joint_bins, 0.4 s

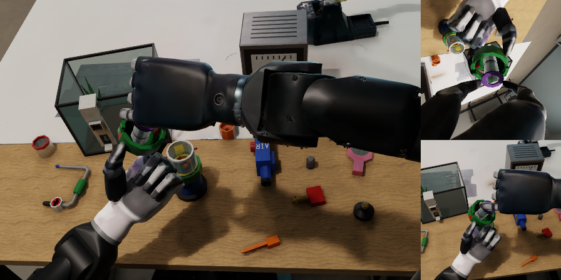R joints -80 -48 67 -28 -40 -6 5, 369 27 303, 35 58 -74, -33 81 48, 31, tips -19 75 181, -21 131 190, -26 87 129, -44 91 126, -64 96 121. L joints -11 13 -32 -20 -93 1 2, 365 47 261, 19 -12 97, 83 -52 -23, 61, tips 9 84 159, 9 169 163, 19 114 109, 37 109 105, 54 114 103. Camera 12 -189 710, 60 23 -76, 19 -97 -14

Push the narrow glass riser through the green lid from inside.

130 130 132 125 121 135 130 5 128 128 128 128 128 128 128 128 128 128 128 128 128 128 128 128 128 128 129 128 127 127 54 128 128 128 128 128 128 128 128 128 128 128 128 128 128 128
